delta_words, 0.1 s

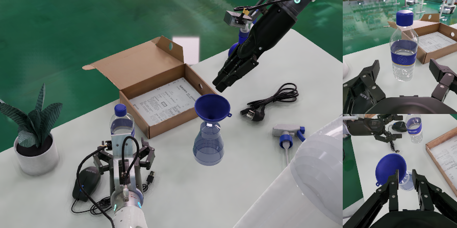R 118 828 912, -65 66 -36, -17 33 93, 27. L -128 948 828, -12 28 95, 99 0 13, 94. Camera 1050, 0 72 70, 100 0 0

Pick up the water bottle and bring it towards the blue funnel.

R right 3 up 3 away 4 tipaway 0 open 1 L open 1
